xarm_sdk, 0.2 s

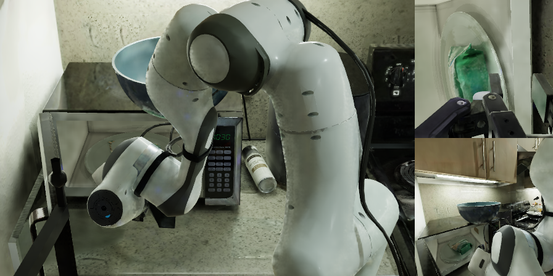R 473 315 112, 86 -18 -48, -47 11 -87, 30. Camera -675 237 928, 86 -5 -51, -5 -100 0
arm.set_servo_cartesian([472.7, 315.2, 112.0, -119.0, 0.5, -101.8])
arm.set_gripper_position(294)

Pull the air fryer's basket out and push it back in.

arm.set_servo_cartesian([445.5, 216.5, 102.2, -128.1, -1.9, -116.0])
arm.set_gripper_position(522)
